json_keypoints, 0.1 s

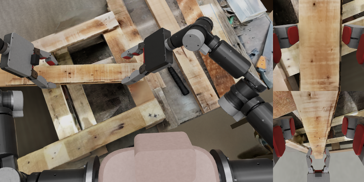R 467 84 202, 0 64 -77, -100 4 3, 106. L 476 418 160, -1 -35 -94, -100 5 -1, 83. Camera 34 49 1213, 31 -1 -95, -5 -100 -1
{"right": {"points": [466.5, 7.4, 294.3, 529.6, 81.9, 200.3, 403.8, 87.0, 204.3]}, "left": {"points": [477.3, 459.2, 272.9, 424.8, 420.0, 160.1, 527.3, 415.3, 160.7]}}

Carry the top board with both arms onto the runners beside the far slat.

{"right": {"points": [468.5, 6.5, 295.8, 531.4, 81.5, 202.1, 405.5, 85.6, 205.5]}, "left": {"points": [477.3, 457.3, 273.6, 449.5, 416.6, 160.9, 503.0, 413.4, 161.6]}}
